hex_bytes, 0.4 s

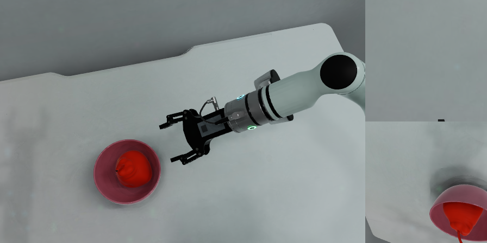R -19 641 264, -77 64 -5, 33 32 -89, 60. L -374 552 313, -8 -22 97, 98 -17 4, 62. Camera 811, 0 90 43, 100 0 0

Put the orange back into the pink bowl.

83F7F1780800800800002800800800800800800000
